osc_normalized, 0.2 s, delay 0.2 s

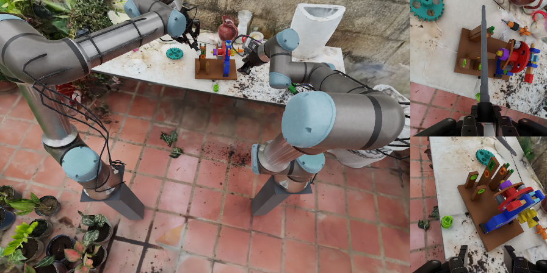R 470 -219 179, 47 33 -82, 84 -46 30, 51. L 518 6 266, 1 -40 -92, 15 -91 39, 23. Camera -341 3 944, 49 -4 -87, -4 -100 2

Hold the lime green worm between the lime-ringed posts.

[-0.027, 0.088, -0.100, 0.152, -0.079, -0.093, -0.19, 0.013, 0.043, 0.004, -0.005, 0.087, 0.179, 1.00]
